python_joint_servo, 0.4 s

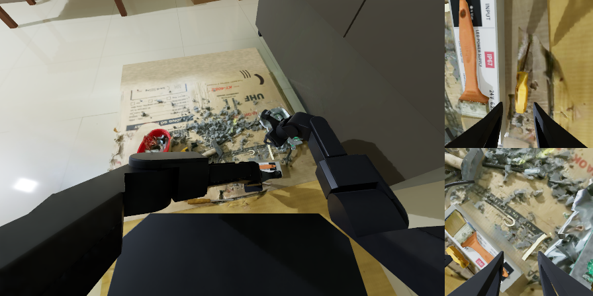R joints -28 10 9 -53 -3 48 51, 617 -161 142, 27 32 -91, 76 -65 0, 42. L joints 39 1 -96 53 30 -8 -46, 459 -89 56, 19 -16 -97, -98 -9 -17, 37. Torso joints 328. Base. Camera 220 26 745, 50 1 -86, 0 -100 -1
right.servo_j([-0.487, 0.173, 0.155, -0.932, -0.044, 0.832, 0.898])
right.gripper.move(0.042)
left.servo_j([0.673, 0.016, -1.676, 0.919, 0.519, -0.140, -0.805])
left.gripper.move(0.037)
torso.move(0.328)
base.move(0.000, 0.000, 0.000)

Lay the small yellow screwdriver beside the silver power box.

left.servo_j([0.715, 0.004, -1.655, 1.019, 0.544, -0.144, -0.875])
left.gripper.move(0.038)
base.move(0.000, 0.000, 0.001)
